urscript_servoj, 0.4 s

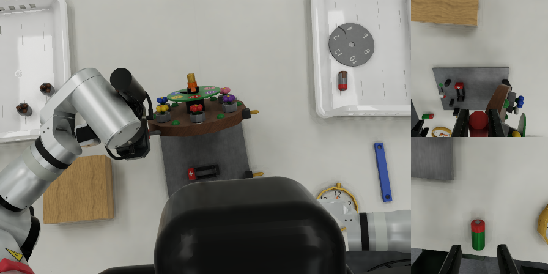R joints -35 -52 78 -120 -22 73 -13, 112 -163 56, 1 0 -100, 18 -98 0, 42. L joints -49 40 -31 -108 53 101 -59, 330 133 216, 0 -10 -100, 100 9 -1, 20. Camera 134 10 1181, 18 -1 -98, -7 -100 0
servoj([-0.6135, -0.9030, 1.3602, -2.0998, -0.3900, 1.2806, -0.2310]) # right
rq_move(135) # right
servoj([-0.8616, 0.6966, -0.5475, -1.8873, 0.9218, 1.7679, -1.0217]) # left
rq_move(198) # left

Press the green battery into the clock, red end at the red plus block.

servoj([-0.6009, -0.8767, 1.3729, -2.0427, -0.3770, 1.2424, -0.2420]) # right
rq_move(132) # right
rq_move(255) # left
